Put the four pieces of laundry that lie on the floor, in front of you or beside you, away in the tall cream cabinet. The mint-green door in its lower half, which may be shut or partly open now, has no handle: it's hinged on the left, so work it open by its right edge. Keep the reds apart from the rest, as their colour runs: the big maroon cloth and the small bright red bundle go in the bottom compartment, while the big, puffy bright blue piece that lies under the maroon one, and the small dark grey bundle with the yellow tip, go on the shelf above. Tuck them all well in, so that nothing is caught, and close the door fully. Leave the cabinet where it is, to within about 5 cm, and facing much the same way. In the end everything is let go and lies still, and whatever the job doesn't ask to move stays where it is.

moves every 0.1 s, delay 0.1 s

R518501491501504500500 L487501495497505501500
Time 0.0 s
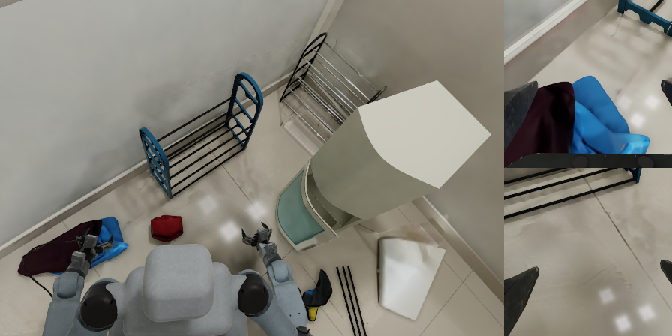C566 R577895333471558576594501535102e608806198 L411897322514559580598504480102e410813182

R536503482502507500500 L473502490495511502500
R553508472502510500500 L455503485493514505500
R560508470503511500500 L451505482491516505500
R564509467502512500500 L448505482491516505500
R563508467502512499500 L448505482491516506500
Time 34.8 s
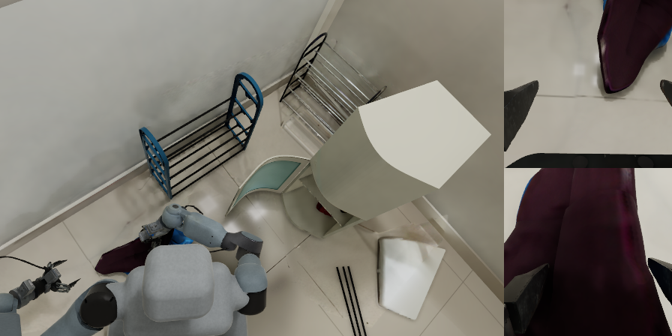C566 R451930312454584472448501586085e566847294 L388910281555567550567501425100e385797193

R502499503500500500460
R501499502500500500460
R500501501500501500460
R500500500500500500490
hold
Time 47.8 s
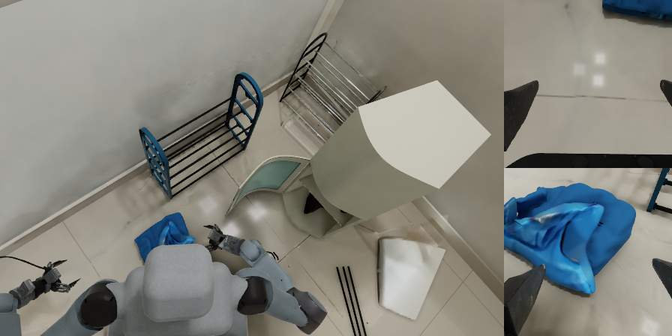C566 R516912321426561530535497593091e618825234 L388910281555567550567501425100e385797193

R434508492503487491470
R440509495504490490479
R453507494503492492478
R464504495502494495487
R485505499502497497493e487509505
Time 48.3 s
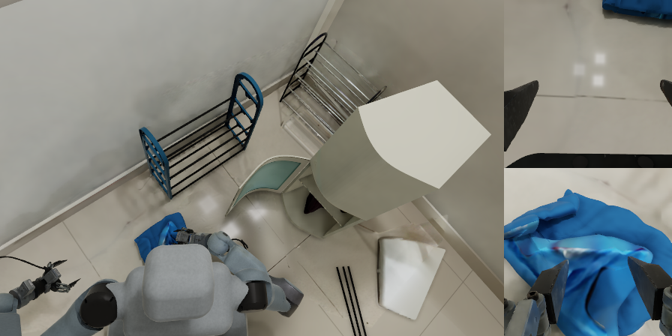C566 R484917319434573518513487598051e602842247 L388910281555567550567501425100e385797193

R495502500e494504498
R503502501
R502500501
hold
hold
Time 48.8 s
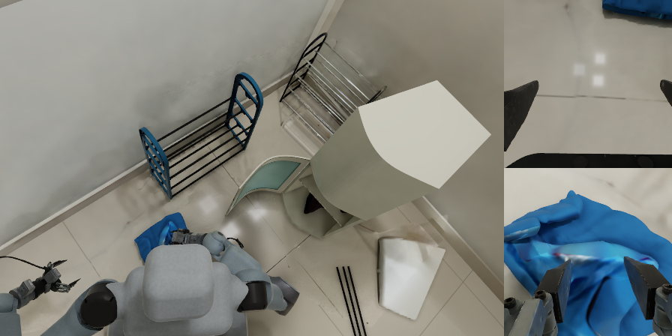C566 R481918318434573518511486598047e598844249 L388910281555567550567501425100e385797193

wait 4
R497513502
R493526503499501499500
R495523502
R495520501
R494521503
R493522501
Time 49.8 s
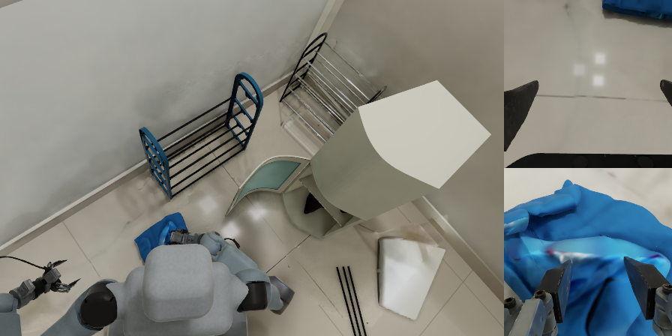C566 R479927320435574518512487598047e594847249 L388910281555567550567501425100e385797193

R495518501
R495515502
R495513502
R496512501
R498512500
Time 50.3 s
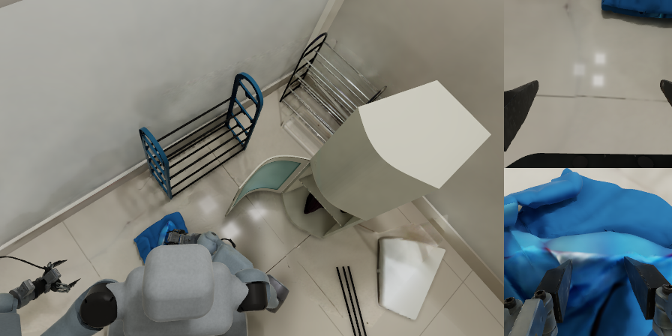C566 R476934321435574518512487598047e590849251 L388910281555567550567501425100e385797193

R501513498
R503512497
R505510496
R506508496
R507507496499500498460
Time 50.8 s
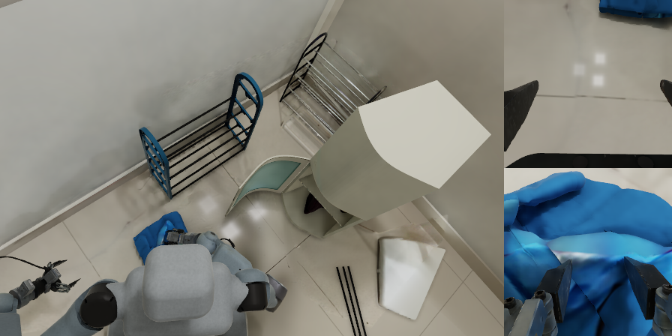C566 R475935321434573518512486598047e589850251 L388910281555567550567501425100e385797193

R507506495499500498460
R508505497499501498463
R507505500500501498481
R504505498499500499490
R504505498499500499490
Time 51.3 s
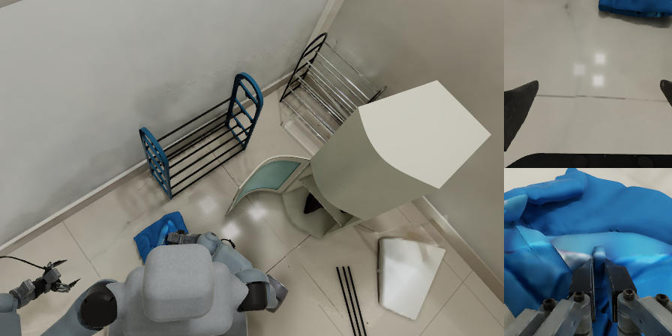C566 R476935321435573518512486598010e589849251 L388910281555567550567501425100e385797193

R503505498499500499491
R503506498
R500500500500500500491
R500500500
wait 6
R503484496499502504491
R505468493498503509491
R506451492497504514491
R504440493497505517491
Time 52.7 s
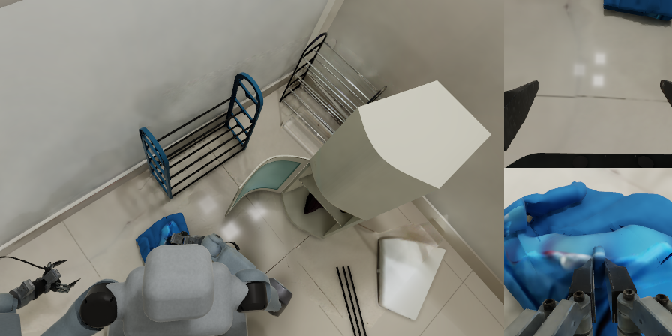C566 R478929318430569518516491598010e594846246 L388910281555567550567501425100e385797193

R513440492499507517491
R522442492500509516491
R537451494501511514491
R547457497502512513491
R557470498502513509491
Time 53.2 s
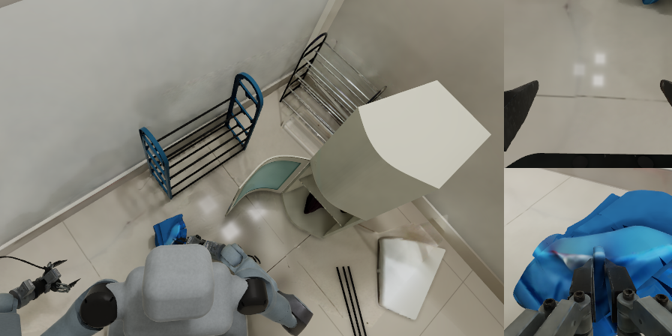C566 R492904313418549529532499595010e609832230 L388910281555567550567501425100e385797193

R560478499503513507491
R562483500503515506491
R564485501503516505491
R566488502502518503491
R566490504501519502491e502465472
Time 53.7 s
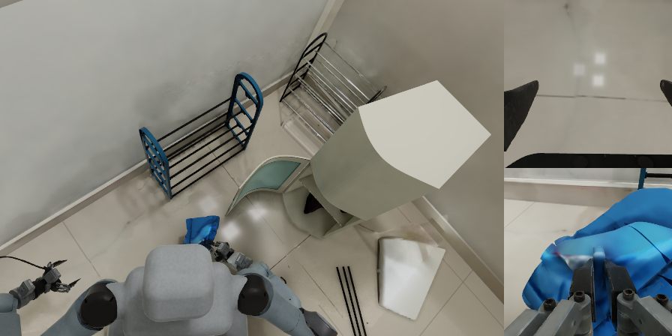C566 R524895313424538552556500583010e620809216 L388910281555567550567501425100e385797193

R566492505500521501491e496470470
R567493507500523500491
R566491507501523500491
R566489508501522500491
R566485508502522500491
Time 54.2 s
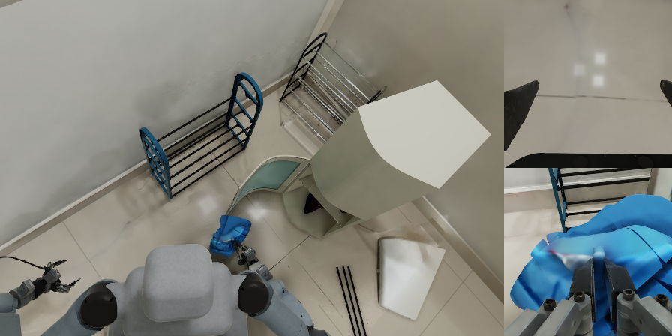C566 R558892314448538577583501555010e618795202 L388910281555567550567501425100e385797193

R565481509504522500491e478489470
R563476509505520501491e473493469
R562471510507519501491
R562467510508519501491
R560466509508519501491
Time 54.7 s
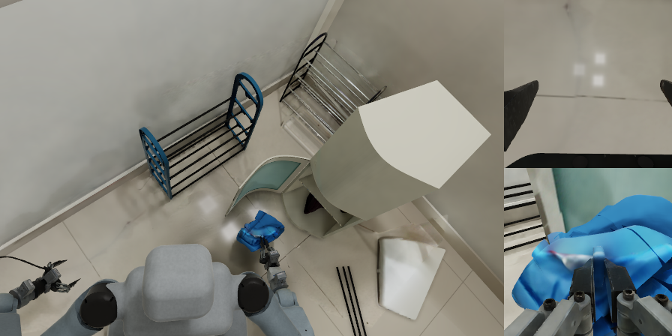C566 R591883317480533592598500522010e608789190 L388910281555567550567501425100e385797193

R558463511510519500491e467509477
R556459514512520500491e461519477
R555455516513521499491
R553452517514520498491
R546453516515519498491e467533494
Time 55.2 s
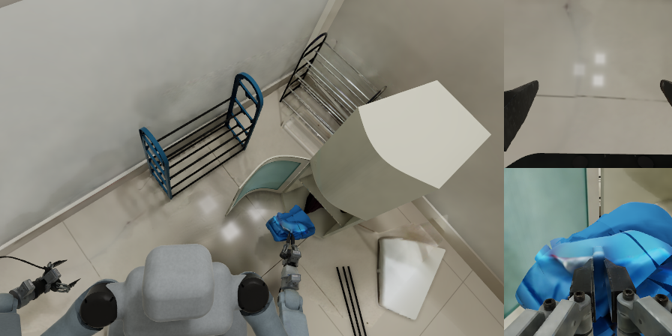C566 R620866321514517598599498486010e595794182 L388910281555567550567501425100e385797193

R542454516515518498491e466539498
R532462513512514498491
R524469511509510498491
R512483506505505499491
R503490503503501500491
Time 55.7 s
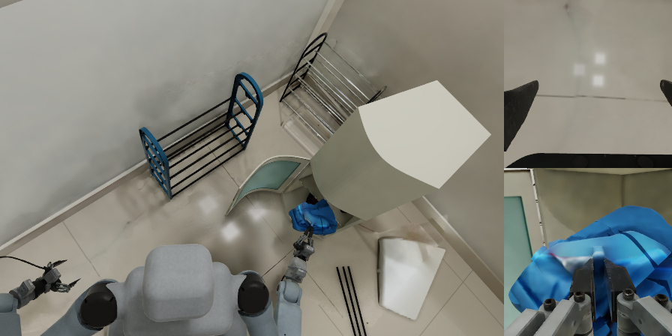C566 R637851326538500593593499462010e585806182 L388910281555567550567501425100e385797193

R500494501
R500494501
R500494501
R500494501
R499495501
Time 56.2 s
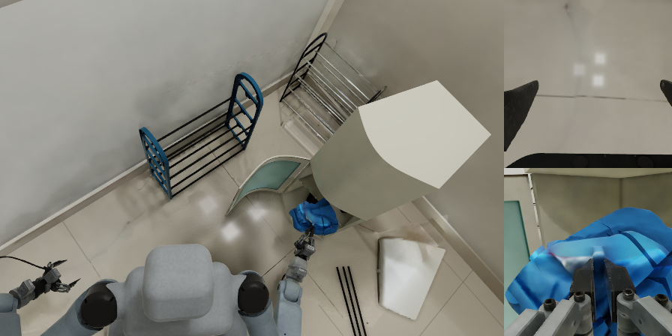C566 R638850327538499592592500462010e585807182 L388910281555567550567501425100e385797193

R499497501
hold
hold
hold
hold
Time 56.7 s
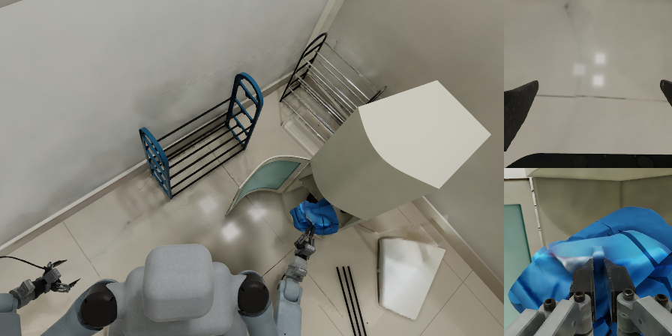C566 R637849327538498592592500462010e585807182 L388910281555567550567501425100e385797193

hold
hold
hold
hold
hold
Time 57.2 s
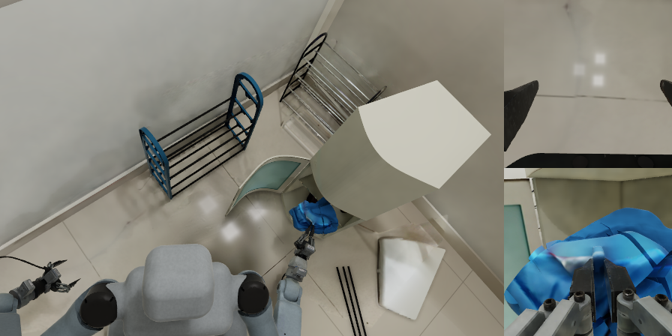C566 R637849327538498592592500462010e585807182 L388910281555567550567501425100e385797193

hold
hold
hold
hold
hold
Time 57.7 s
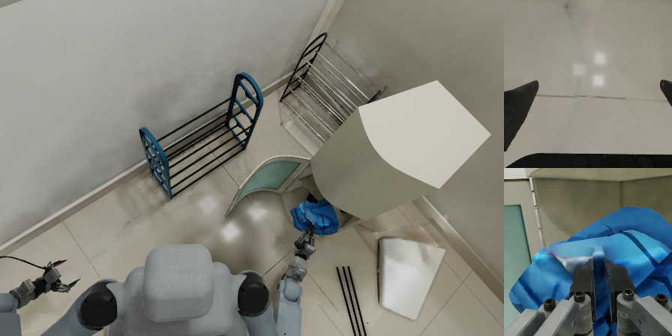C566 R637849327538498592592500462010e585807182 L388910281555567550567501425100e385797193

hold
hold
hold
hold
hold
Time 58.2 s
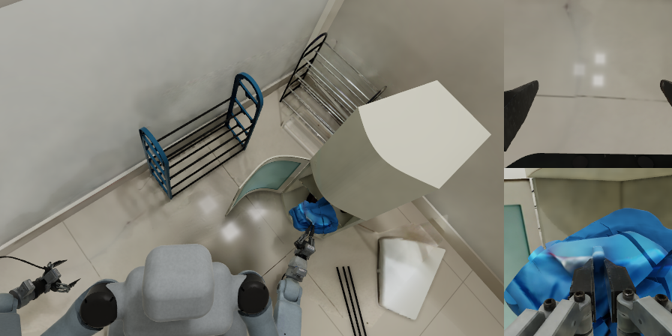C566 R637849327538498592592500462010e585808183 L388910281555567550567501425100e385797193

hold
R509498515501505499491
R517497530502510499491
R523495546503513499491
R528495553502515499491
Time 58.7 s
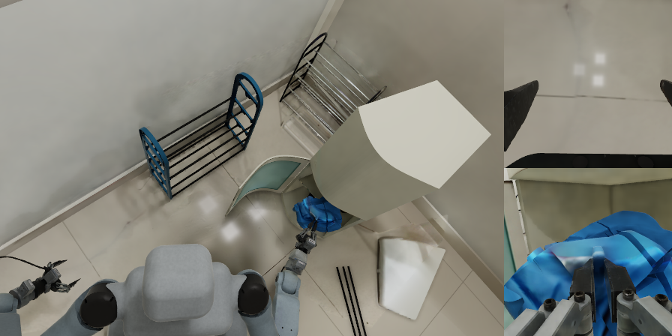C566 R643848335548496588588499452010e585816189 L388910281555567550567501425100e385797193

R531496555503516499491
R532497554503515499491
R535502550501513500491
R537502547500512500491
R538503541500509500491
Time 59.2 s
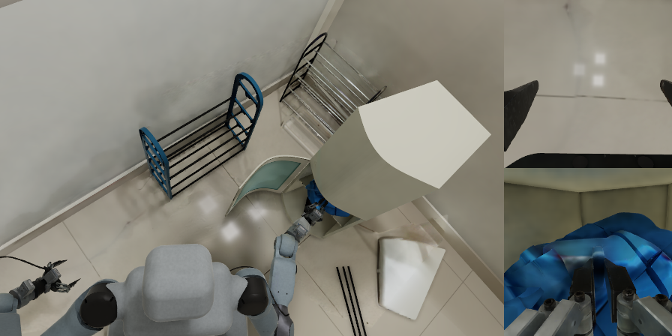C566 R660846360569492572572500431010e590840218 L388910281555567550567501425100e385797193

R538504537500506500491
R540506533499505500491
R539507532499505500491
R535510529499504500491
R531512526499503500491
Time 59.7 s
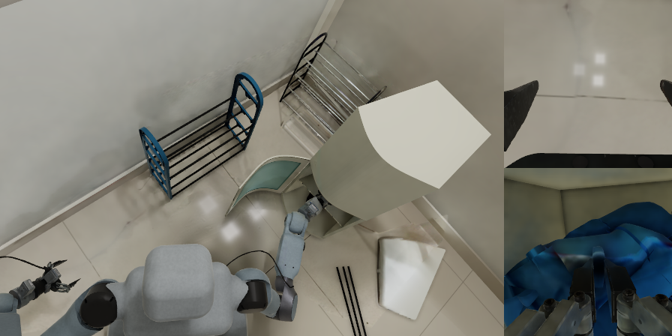C566 R678846378576491564565501424010e595845243 L388910281555567550567501425100e385797193

R520516516
R512518508
R506516502
R504511499
R503509498
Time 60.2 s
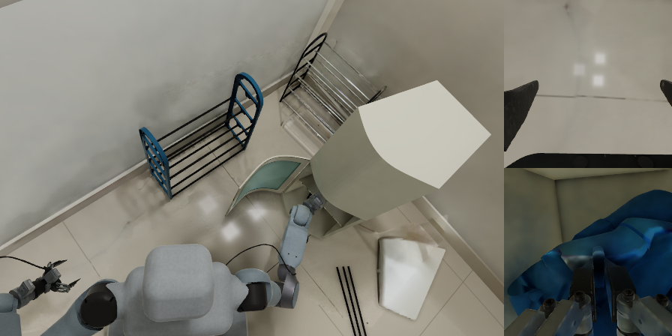C566 R685850385577490563564501423010e597845253 L388910281555567550567501425100e385797193

R503508498
R502508498
R502508498
R502507498
R502506499
R501505499
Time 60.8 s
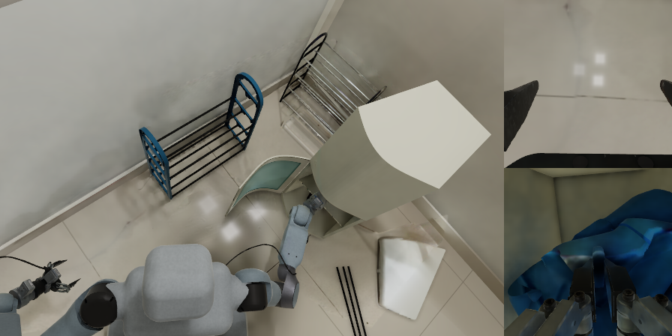C566 R685850384577491563563501423010e597845253 L388910281555567550567501425100e385797193

R501504499
R500503499
R500503499
R500503499
R500502499
R500502499
hold
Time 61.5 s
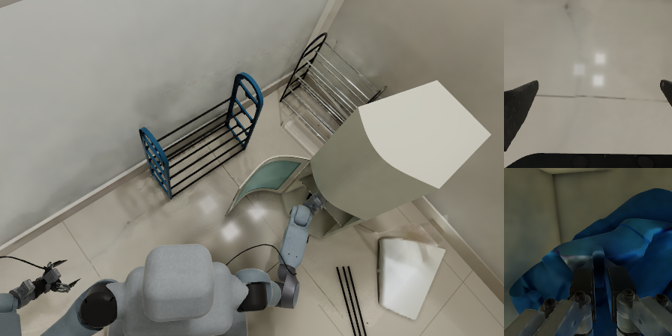C566 R685851384577491563563500423010e597845253 L388910281555567550567501425100e385797193

hold
hold
R500500500500500500540
R500500500500500500540
R500499501500500500539
R499496502500500499520
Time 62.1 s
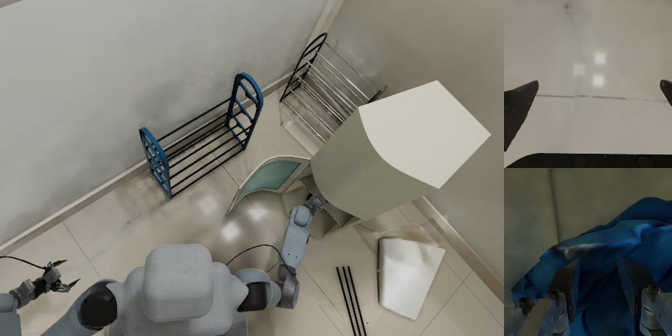C566 R686853384578493563563500422040e597845253 L388910281555567550567501425100e385797193

R499496502500500499507
R499497501
R500497501
R500497501
R500498501
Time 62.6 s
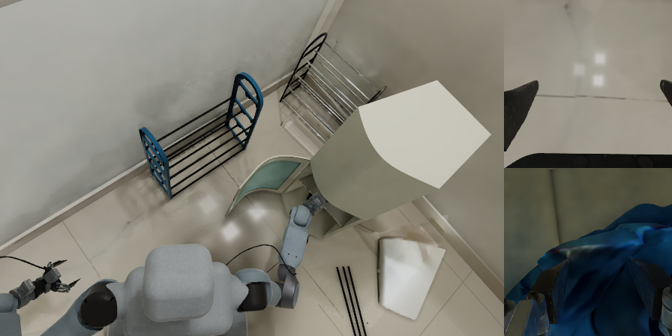C566 R686852384578492563563499422053e597845253 L388910281555567550567501425100e385797193

R500498501
hold
R485498486
R469498472
R455501459500498501500
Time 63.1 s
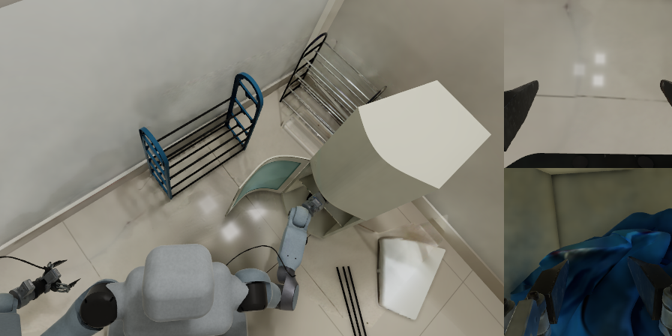C566 R682851380578492562562499422053e596845248 L388910281555567550567501425100e385797193

R450499454500497501500
R451504450498492503500
R452509450496487504500
R456515447493483505500
R455520448492481506500
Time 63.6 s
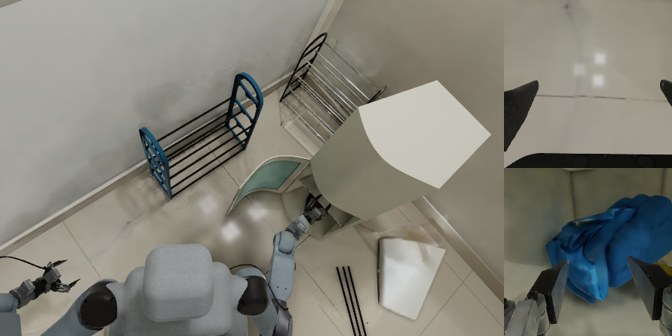C566 R658856357568499573573499432053e589839217 L388910281555567550567501425100e385797193

R453524454492481505500
R449528461492481504500
R446533470492483504500
R443537477492484504500
R439537484492485503500
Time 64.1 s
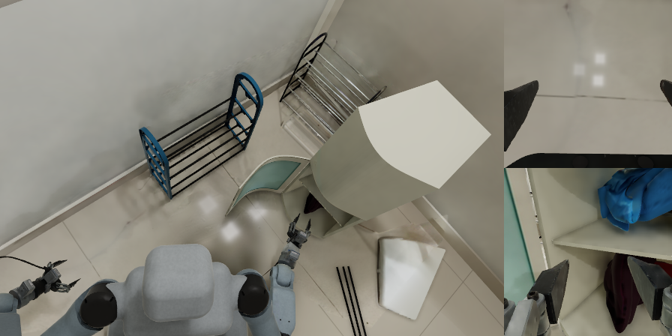C566 R633870338541515590591498459053e588819192 L388910281555567550567501425100e385797193

R440538486492485502500
R439536488493486503500
R439537488493486503500
R437535491493487502511
R437533493494489502511
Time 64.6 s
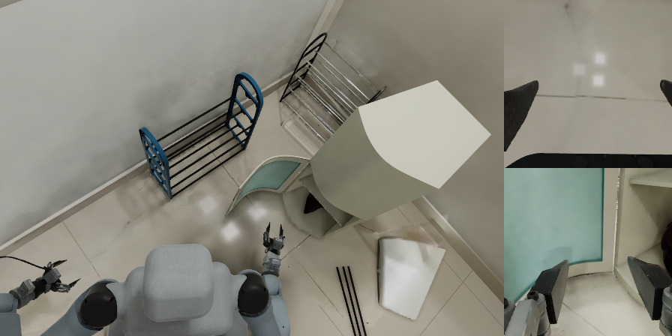C566 R602888333516529595599498484055e588815189 L388910281555567550567501425100e385797193

R435530497494491502522
R434528499494492501517
R436523502495493501526
R438520503496494502518e495517511
R453516502497495501519e500513511
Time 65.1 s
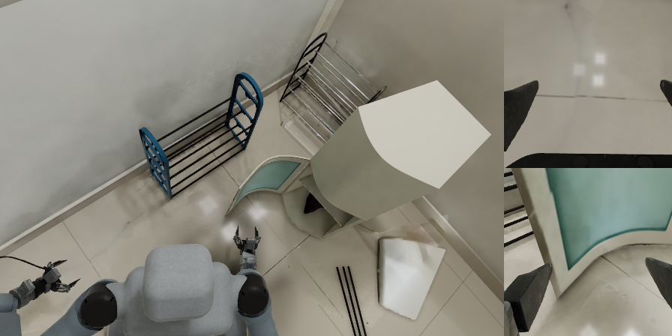C566 R570901333501538592600499500086e585820191 L388910281555567550567501425100e385797193

R463513501497495501511
R483507500498498500506
R494502500
hold
hold
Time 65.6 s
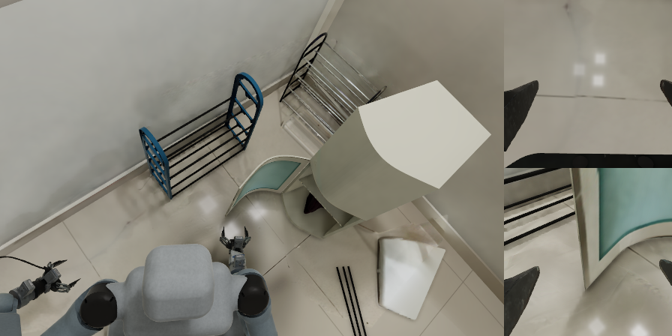C566 R558905333496541591600499505100e583825194 L388910281555567550567501425100e385797193

hold
R491500518500505501500
R484500537500509501500
R476495555502511501500e474544537
R477497561502513501500e474547549
R493497557501509501500
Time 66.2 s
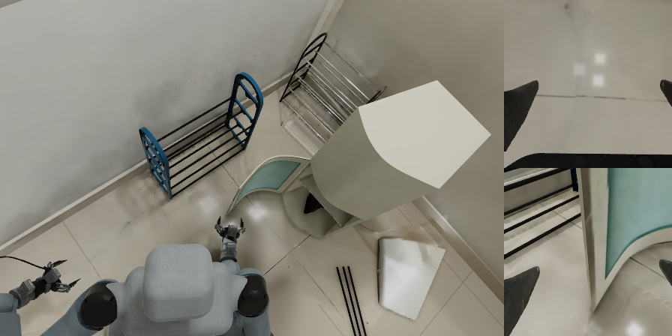C566 R554905346507541591600499493100e576835201 L388910281555567550567501425100e385797193

R513499549500506501500
R536500538500504500500e523511534
R541500532e535504530
R544499507
R542499484
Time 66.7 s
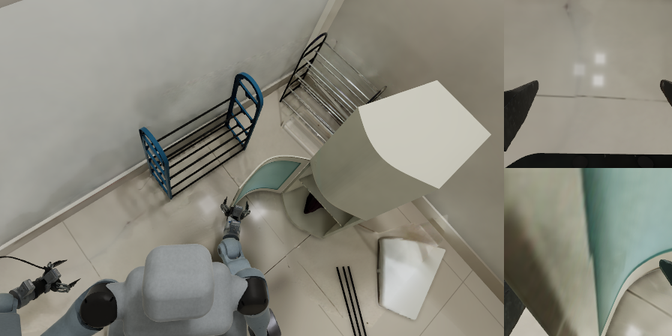C566 R563904369515541590599501483100e580845219 L388910281555567550567501425100e385797193

R540501458500502499500
R545497446500504498500
R550495443500506499500
R550493444500507499500
R551491449500507499500
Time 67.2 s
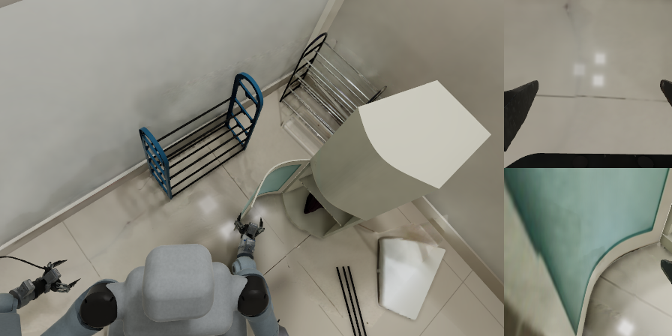C566 R581904346519541589598502479102e589830203 L388910281555567550567501425101e385797193

R551492452500506499500
R555493456499506499500
R558494459499506500500
R561492467500505500500
R564493470499506499500
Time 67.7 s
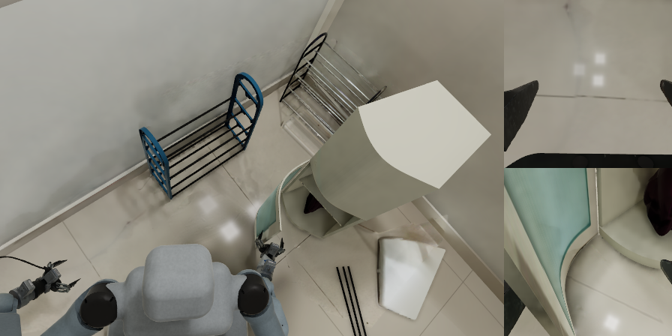C566 R608901323528542586595502468102e594812190 L388910281555567550567501425101e385797193

R568491476499506498500
R569489481499506499500
R571486489499506499500
R571484494500506498500
R570483501500506498500
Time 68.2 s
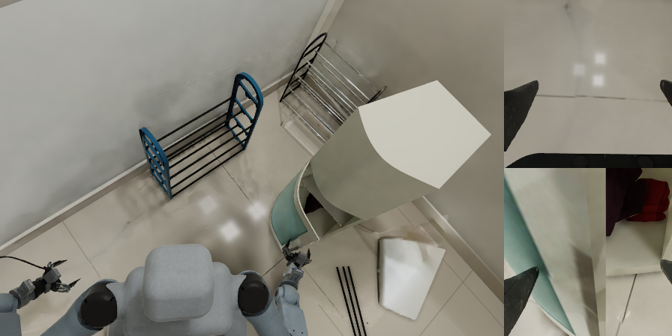C566 R638897314537543582591502458102e599802188 L388910281555567550567501425101e385797193

R570485505499506499500
R565484512499505499500
R561484516500505499500
R551486517500504500500
R544487517500504499500
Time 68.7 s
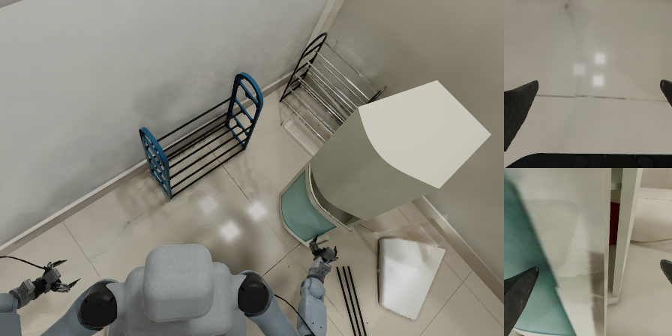C566 R672889318545544578586501449102e608801195 L388910281555567550567501425101e385797193

R532491514500503499500
R524493511
R513496504
R506497501
hold
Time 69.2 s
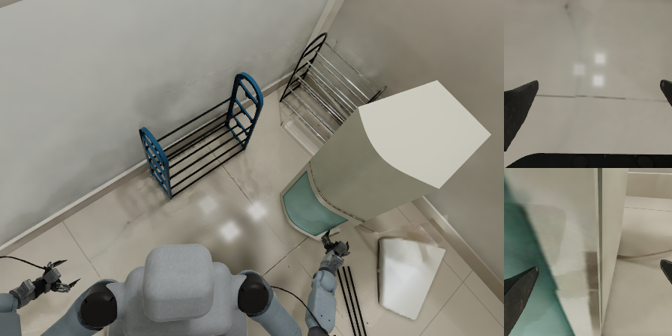C566 R684886323548543576584500446102e613802200 L388910281555567550567501425101e385797193

hold
hold
R503500502
R505500504
R504500505
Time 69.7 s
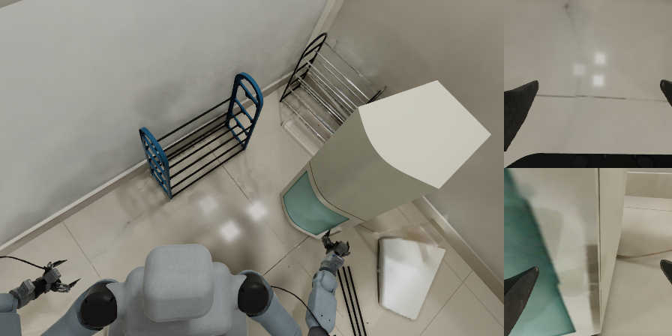C566 R685886323548543576584500446102e613802201 L388910281555567550567501425101e385797193

R504500505
R505500505
R504500505
R504501505
R504500506
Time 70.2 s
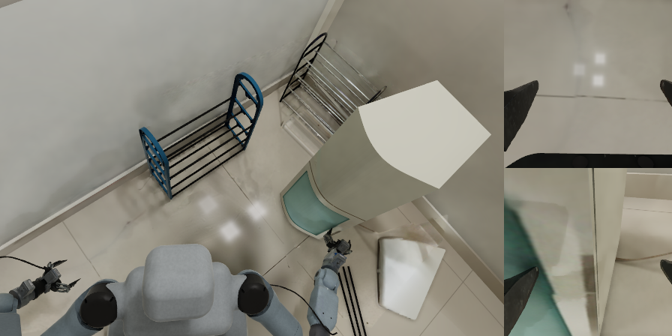C566 R687886325548544576584500446102e614803202 L388910281555567550567501425101e385797193

R500500500
R500500500500500500500
hold
hold
hold
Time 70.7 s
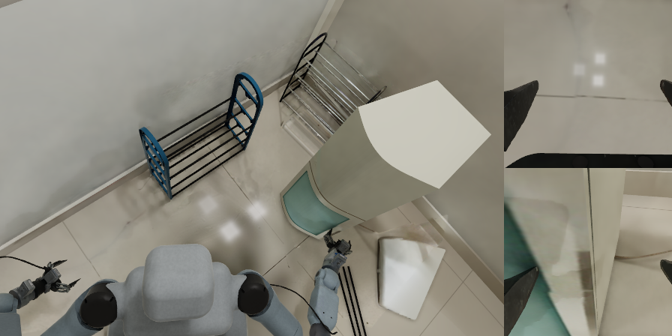C566 R688887325548544575584500446102e615803203 L388910281555567550567501425101e385797193

hold
R491497487
R483494473
R476494462
R474492462
R478492470
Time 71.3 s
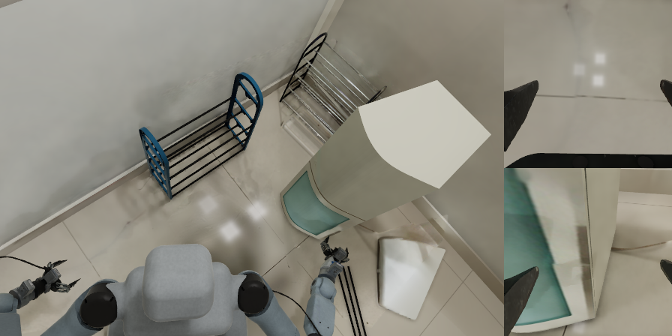C566 R681885314549544575584500445102e609799195 L388910281555567550567501425101e385797193

R483494478
R490495491
R496499497
R499499501
hold
